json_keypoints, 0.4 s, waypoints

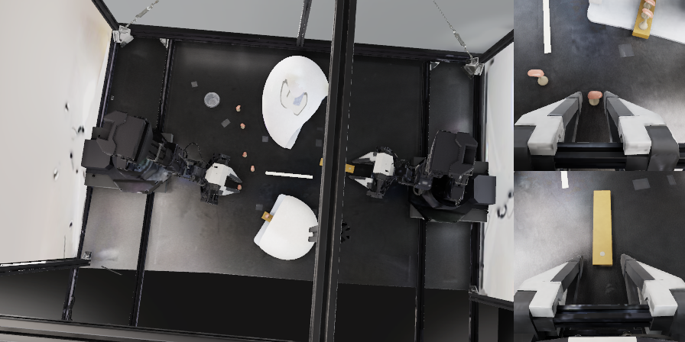R 38 -200 13, 12 80 -59, 99 -14 1, 43. L -50 156 27, -12 -76 -64, -99 16 0, 23. Camera -212 64 1488, 15 2 -99, 10 -100 -1
{"right": {"points": [23.9, -295.3, 84.4, 6.8, -195.3, 13.0, 69.4, -204.1, 13.6]}, "left": {"points": [-34.9, 247.0, 103.1, -71.0, 159.0, 26.7, -28.3, 152.3, 26.5]}}

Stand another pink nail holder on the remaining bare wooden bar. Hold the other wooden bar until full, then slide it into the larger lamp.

{"right": {"points": [24.0, -293.5, 83.9, 28.9, -196.9, 12.1, 48.7, -199.7, 12.5]}, "left": {"points": [-35.6, 242.9, 104.2, -60.7, 152.6, 28.7, -41.0, 149.4, 28.6]}}
